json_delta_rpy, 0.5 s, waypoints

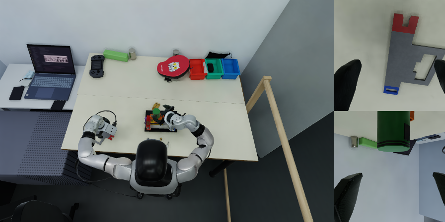R 319 1 243, 60 62 -50, -72 69 -1, 81. L 266 321 66, 9 0 -100, -94 32 -9, 81. Camera -155 -40 1126, 48 0 -88, 3 -100 2

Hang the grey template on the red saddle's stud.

{"left": {"position": {"x": 2.2, "y": 38.1, "z": -13.6}, "rotation": {"roll": 14.2, "pitch": 0.4, "yaw": -6.5}, "grip": 1.00}}
